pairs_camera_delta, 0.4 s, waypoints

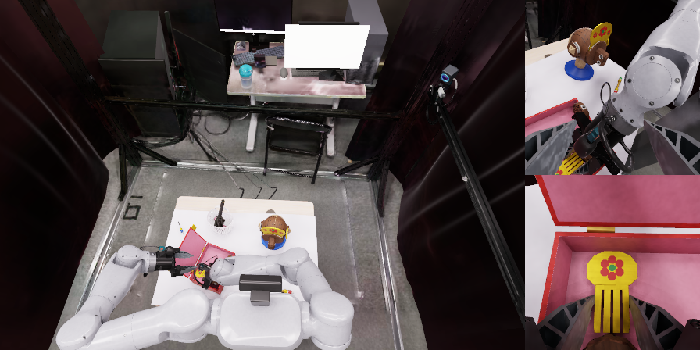R -271 475 1394, -46 32 83, 36 -79 50, 31. L -288 361 1198, 83 15 54, 41 49 -77, 64. Camera 1518, -1 -54 -84

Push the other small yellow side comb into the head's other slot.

R: rotation rx=+0.0 ry=+0.1 rz=+0.1 grip=-31 | L: position x=+6 y=-16 z=+10 rotation rx=+0.2 ry=-0.1 rz=+0.0
